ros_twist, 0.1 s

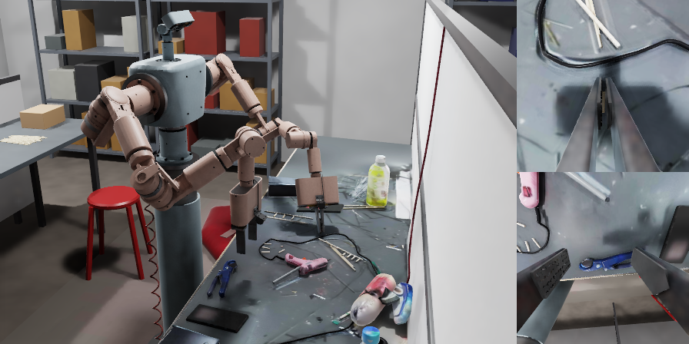R 432 -362 125, 0 1 -100, -1 -100 -1, 81. L 566 12 19, 24 -41 -88, -89 -45 -3, 3. Camera 950 -1675 861, -32 88 -34, 94 34 0

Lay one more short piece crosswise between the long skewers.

right_twist: {linear: {x: 0.000, y: 0.000, z: 0.000}, angular: {x: 0.00, y: 0.00, z: 0.00}}
right_gripper: {position: 0.082}
left_twist: {linear: {x: 0.001, y: 0.007, z: 0.036}, angular: {x: 0.00, y: 0.00, z: 0.00}}
left_gripper: {position: 0.000}
